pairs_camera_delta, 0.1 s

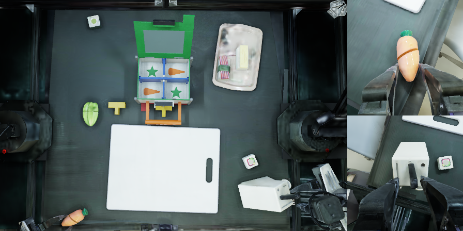R 332 221 683, -55 31 77, -30 -94 16, 32. L -335 336 797, 61 -29 74, 46 89 -3, 28. Camera 856, 2 -7 -100

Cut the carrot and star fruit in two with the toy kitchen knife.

R: position x=-13 y=+3 z=+21 rotation rx=-0.2 ry=+0.0 rz=-0.6 grip=+1 | L: position x=+1 y=-1 z=-27 rotation rx=-0.6 ry=+0.0 rz=-0.1 grip=-12
